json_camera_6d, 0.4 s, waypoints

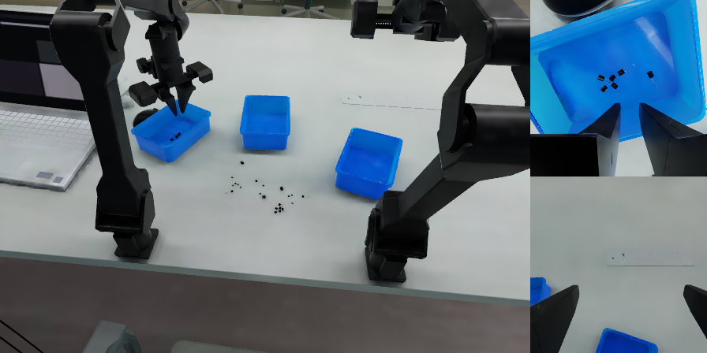R 254 -280 669, 8 -8 99, 99 7 -8, 86. L -210 -161 822, -1 70 71, 76 -46 46, 15. Camera 557, 1 -70 -71
{"right": {"position": [0.254, -0.280, 0.669], "rotation": [0.063, -0.995, -0.082, 0.995, 0.070, -0.077], "gripper": 0.086}, "left": {"position": [-0.210, -0.161, 0.822], "rotation": [-0.652, -0.541, 0.531, 0.758, -0.461, 0.462], "gripper": 0.015}}

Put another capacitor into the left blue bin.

{"right": {"position": [0.254, -0.280, 0.669], "rotation": [0.062, -0.995, -0.083, 0.995, 0.069, -0.077], "gripper": 0.086}, "left": {"position": [-0.190, -0.155, 0.821], "rotation": [-0.654, -0.540, 0.530, 0.757, -0.462, 0.463], "gripper": 0.016}}
